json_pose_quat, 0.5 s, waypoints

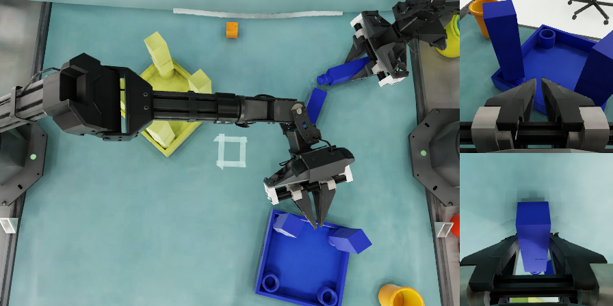R 197 -268 22, -12 32 -94, -95 -32 2, 30. L -125 -161 61, -88 -27 -38, -29 96 0, 5. Camera -131 7 668, 21 -1 -98, 0 -100 1
{"right": {"position": [0.197, -0.268, 0.022], "rotation": [0.094, -0.799, 0.577, 0.145], "gripper": 0.030}, "left": {"position": [-0.125, -0.161, 0.061], "rotation": [0.550, 0.123, -0.822, 0.080], "gripper": 0.005}}

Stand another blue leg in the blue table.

{"right": {"position": [0.191, -0.240, 0.094], "rotation": [0.102, -0.871, 0.468, 0.108], "gripper": 0.017}, "left": {"position": [-0.125, -0.162, 0.046], "rotation": [0.552, 0.120, -0.821, 0.084]}}
